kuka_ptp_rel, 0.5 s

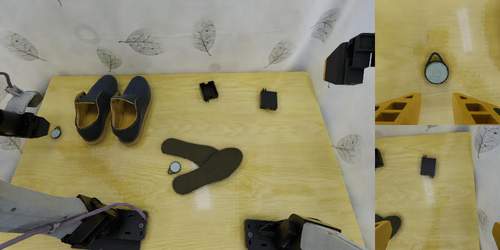R joints -12 78 98 -83 -5 -10, 282 -274 305, 47 -1 -88, -1 -100 0, 94. L joints 52 102 71 -51 11 53, 239 484 65, 23 -2 -97, -2 -100 1, 27. Camera 54 1 562, 41 6 -91, 7 -100 -4

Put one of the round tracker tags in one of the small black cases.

L: PTP_REL {A1 -1.44, A2 3.49, A3 -5.48, A4 7.63, A5 -0.31, A6 -1.84}
L: GRIP(54.3)
